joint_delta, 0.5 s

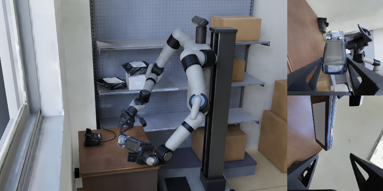R joints -30 14 -73 -91 -74 16 -30, 451 182 182, 58 57 -58, 13 64 76, 88. L joints -4 51 -21 -62 70 37 -86, 366 268 108, 42 -91 3, -19 -5 98, 67. Camera 494 1736 935, -10 -93 -34, -99 11 0

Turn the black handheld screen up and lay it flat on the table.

R540532481464447566600502 L503491502467689637541489
